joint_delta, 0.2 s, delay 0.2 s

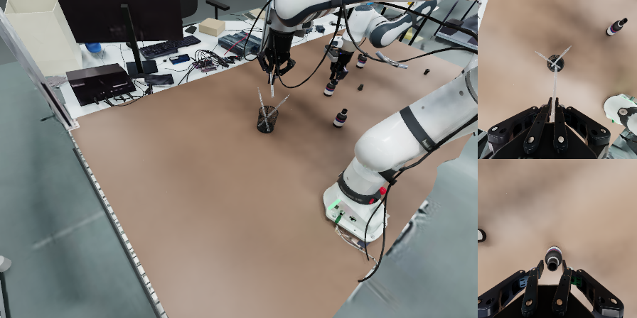R joints 31 38 18 -94 -15 130 -6, 474 -34 93, 0 -1 -100, 88 -48 0, 45. L joints -4 -23 6 -138 3 116 63, 424 553 312, 0 0 -100, -89 -46 0, 9. Camera -57 1143 755, 46 -46 -76, -63 -77 8

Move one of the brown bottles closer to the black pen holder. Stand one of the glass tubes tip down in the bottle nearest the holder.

R498479505504508476496500 L480496524509440485551491
